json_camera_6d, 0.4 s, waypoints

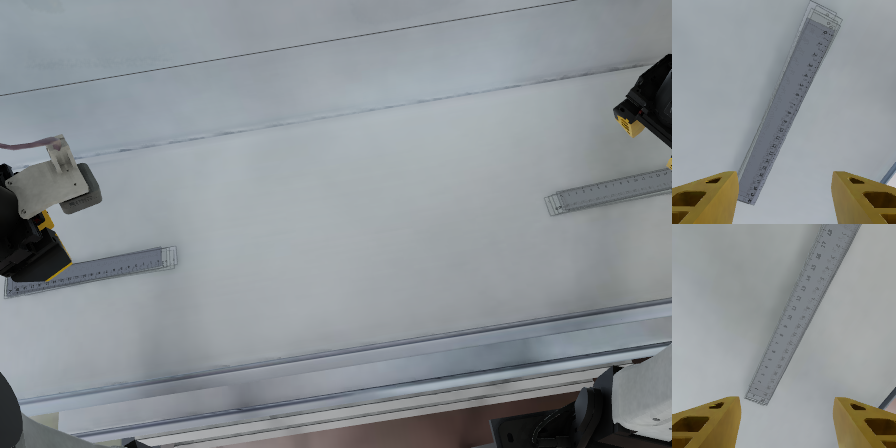R 364 -92 652, 19 33 93, 58 72 -37, 46. L -328 20 664, 19 32 93, 56 74 -38, 46. Camera 717, -8 -39 -92
{"right": {"position": [0.364, -0.092, 0.652], "rotation": [0.790, -0.610, 0.058, 0.584, 0.721, -0.373], "gripper": 0.046}, "left": {"position": [-0.328, 0.020, 0.664], "rotation": [0.809, -0.587, 0.035, 0.555, 0.742, -0.376], "gripper": 0.046}}

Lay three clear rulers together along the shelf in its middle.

{"right": {"position": [0.389, -0.067, 0.730], "rotation": [0.976, -0.215, 0.020, 0.204, 0.889, -0.410], "gripper": 0.046}, "left": {"position": [-0.334, 0.050, 0.739], "rotation": [0.982, -0.190, -0.008, 0.171, 0.897, -0.408], "gripper": 0.046}}
